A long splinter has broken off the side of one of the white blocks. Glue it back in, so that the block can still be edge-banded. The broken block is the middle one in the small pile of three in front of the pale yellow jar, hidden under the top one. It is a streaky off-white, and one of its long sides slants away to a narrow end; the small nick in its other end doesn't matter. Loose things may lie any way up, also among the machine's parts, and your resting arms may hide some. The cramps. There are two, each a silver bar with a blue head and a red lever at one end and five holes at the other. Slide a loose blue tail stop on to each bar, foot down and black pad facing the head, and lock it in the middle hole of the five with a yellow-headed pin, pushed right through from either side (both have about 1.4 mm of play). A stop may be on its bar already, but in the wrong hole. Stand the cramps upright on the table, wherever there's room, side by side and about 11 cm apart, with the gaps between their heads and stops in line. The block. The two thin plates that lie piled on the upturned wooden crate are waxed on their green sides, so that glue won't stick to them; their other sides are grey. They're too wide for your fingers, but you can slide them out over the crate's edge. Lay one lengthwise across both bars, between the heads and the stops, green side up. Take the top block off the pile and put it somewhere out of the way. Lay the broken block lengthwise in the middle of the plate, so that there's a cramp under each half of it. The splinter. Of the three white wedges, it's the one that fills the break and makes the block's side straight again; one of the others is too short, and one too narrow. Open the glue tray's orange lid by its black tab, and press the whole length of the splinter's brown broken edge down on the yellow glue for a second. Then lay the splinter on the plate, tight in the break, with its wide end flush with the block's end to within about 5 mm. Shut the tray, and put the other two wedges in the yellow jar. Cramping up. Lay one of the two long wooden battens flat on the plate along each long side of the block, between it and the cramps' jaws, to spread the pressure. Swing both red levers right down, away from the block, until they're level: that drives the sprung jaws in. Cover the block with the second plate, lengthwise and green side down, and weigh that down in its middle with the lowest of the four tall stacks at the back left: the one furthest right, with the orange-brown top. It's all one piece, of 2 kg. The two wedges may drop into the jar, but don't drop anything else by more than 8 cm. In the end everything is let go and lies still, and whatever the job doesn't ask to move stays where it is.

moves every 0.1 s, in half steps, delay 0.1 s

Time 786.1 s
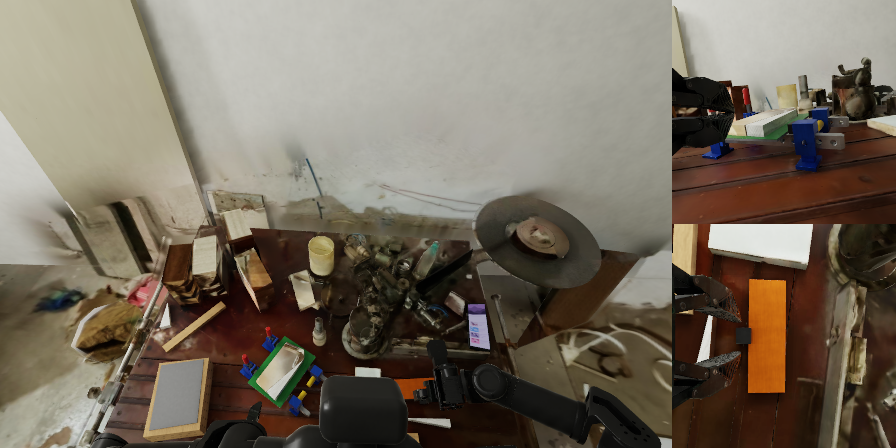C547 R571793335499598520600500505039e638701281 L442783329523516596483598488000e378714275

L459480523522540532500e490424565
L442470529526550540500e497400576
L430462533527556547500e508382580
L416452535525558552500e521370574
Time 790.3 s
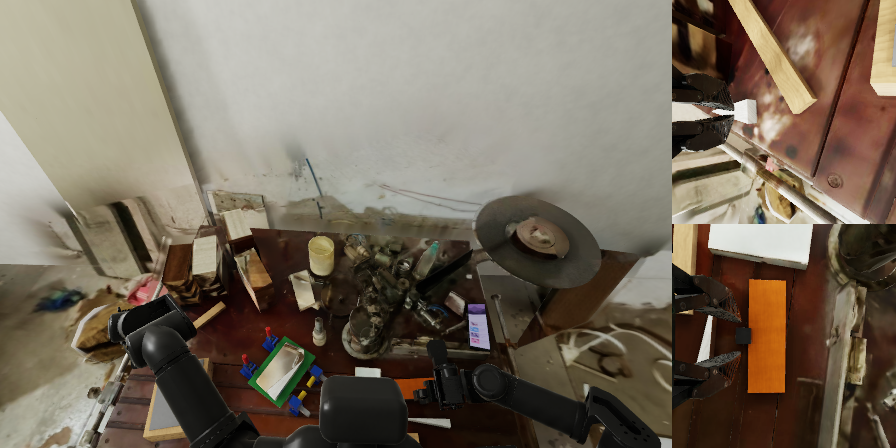C547 R571793335499598520600500505039e638701281 L341797400489586549402500478015e402683332

L500526506498500499527
L498526506498500499515
L499526508500500500507
L498524506
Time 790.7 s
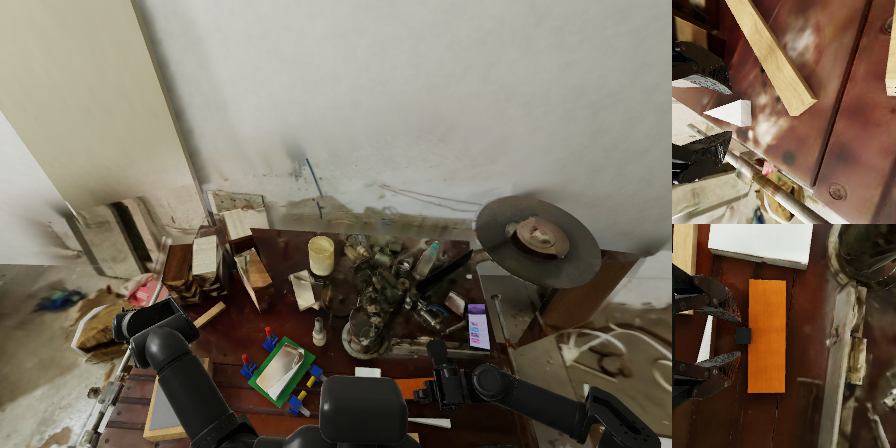C547 R571793335499598520600500505039e638701281 L341801402490587549402500478049e401688333

L499522504
L499520504
L497520503
L497512501499500502460
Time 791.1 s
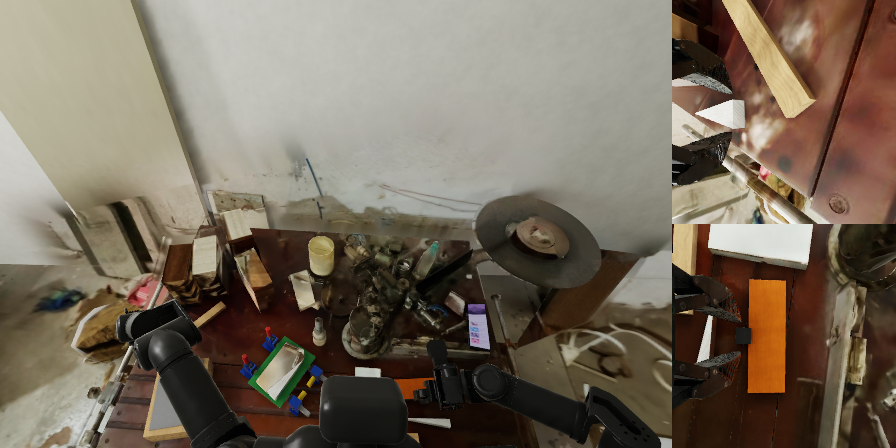C547 R571793335499598520600500505039e638701281 L341805404489587549402500478050e401693334

L499506497499500502460
L501502498500500500460
L501502498500500500466
L501500498500500500466
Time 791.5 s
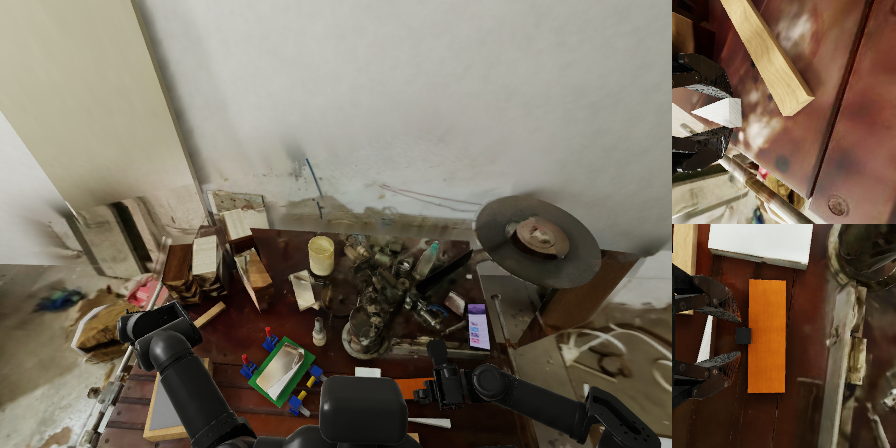C547 R571793335499598520600500505039e638701281 L340806404489586549402500478034e401694334

L501500498500500500466
hold
hold
L502488488
L504476478
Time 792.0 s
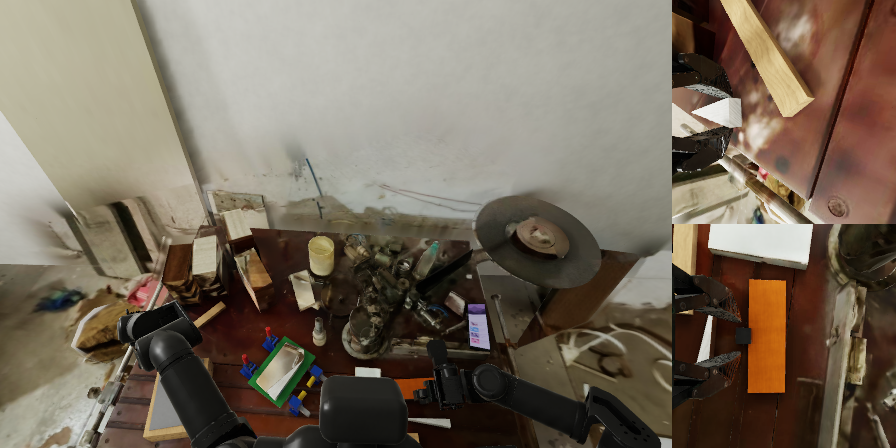C547 R571793335499598520600500505039e638701281 L341806403489587549402500478034e401692334

L506440466
L510412457
L505432476
L499470497
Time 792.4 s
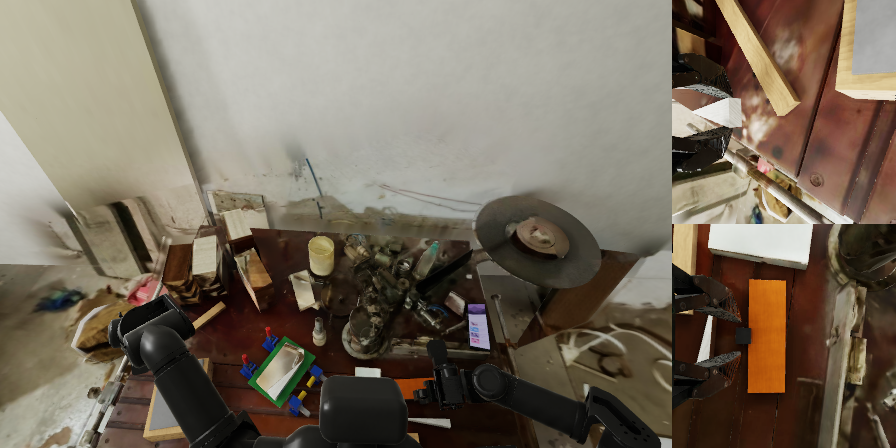C547 R571793335499598520600500505039e638701281 L342796395489587548402500478034e402680331

L499494504
L497496503
L497496503
L497496501
L499498502
hold
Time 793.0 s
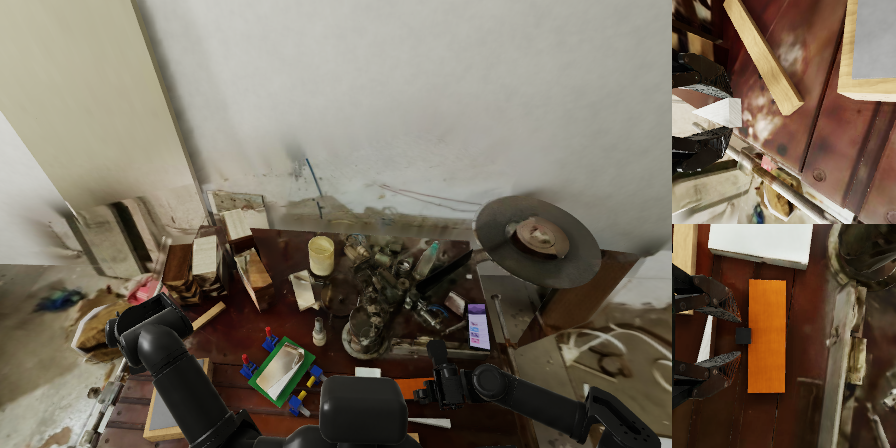C547 R571793335499598520600500505039e638701281 L342794395489587549402500478034e402677330

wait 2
L500498500501498498490e499500497
L502492494505492491490e493492491
L506484485511482483490e485484477
L510480474514474473490e476476463
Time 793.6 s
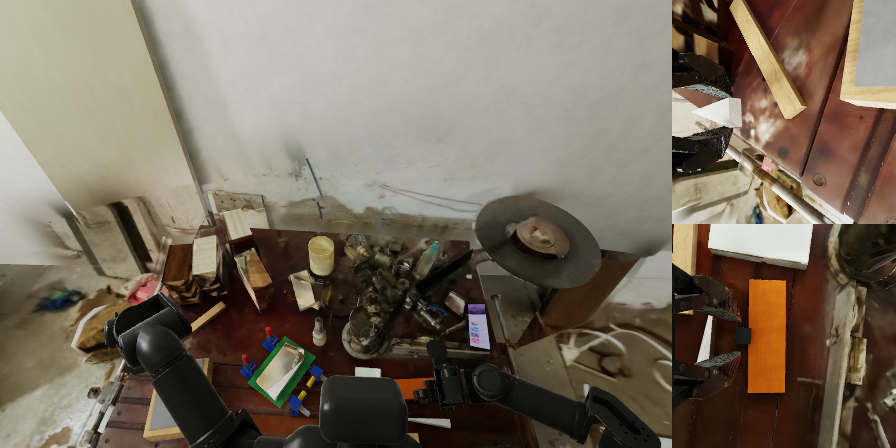C547 R571793335499598520600500505039e638701281 L343793395490586551403504474034e401676329

L519474473520466463490e471472453
L528470476528460455490e466470442
L543468478531456447490e462472432
L559466484533454440490e459478422
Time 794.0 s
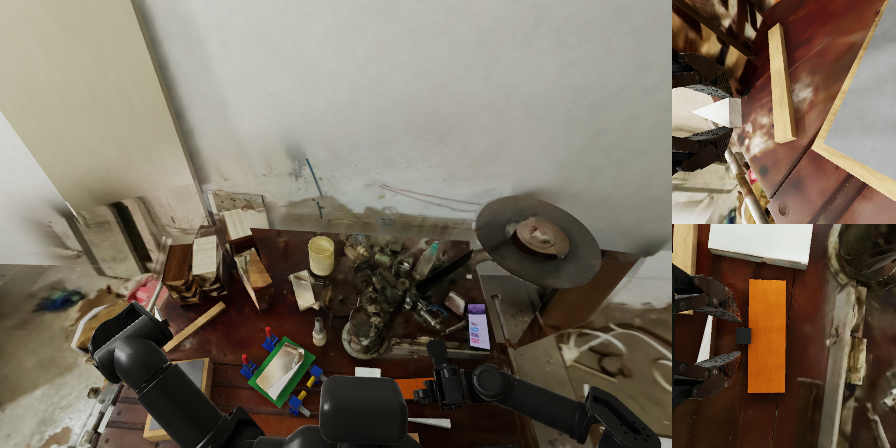C547 R571793335499598520600500505039e638701281 L348788390499578563418535455034e395671319

L574458498538452433490e458486418
L586454509543452426490e459496416
L600446518545454421490e459510416
L608438526544456418490e463520418
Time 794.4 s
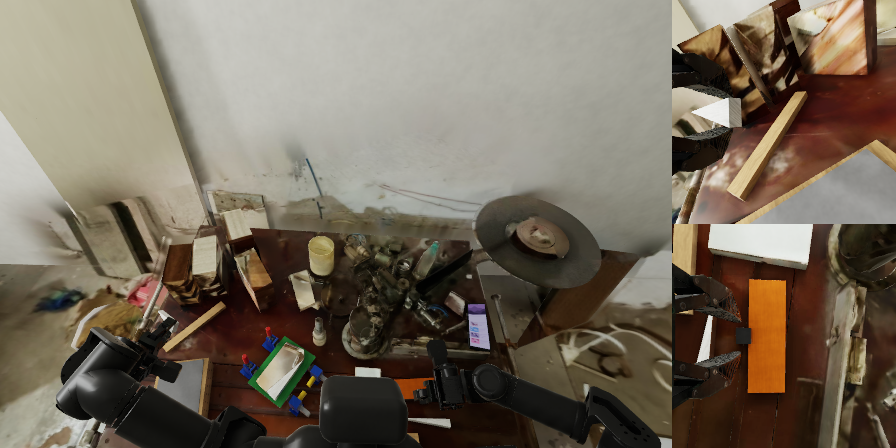C547 R571793335499598520600500505039e638701281 L362780390506556583464579450034e387669304

L613428536543460416490e464530425
L617420542541464413490e469542435
L617414542539466414490e474550445
L616410537536472417490e478554455
